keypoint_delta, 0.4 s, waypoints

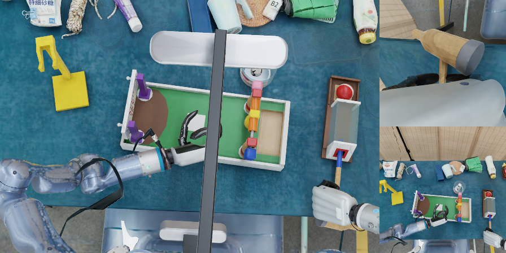R 370 1200 158, 40 89 20, -91 39 12, 11, tips -5 99 109, -22 107 140, -25 79 89, -39 79 74, -58 82 68. L 38 1101 352, 20 15 97, 96 18 -22, 40, tips 4 92 125, 24 125 145, 24 77 86, 39 75 74, 56 75 66. Camera 1244, 0 96 28, 100 0 0

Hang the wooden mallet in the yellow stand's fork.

R492496448491505500511496498t500500500i500500500m500500500 L497437525530554465515595473t500500500i500500500
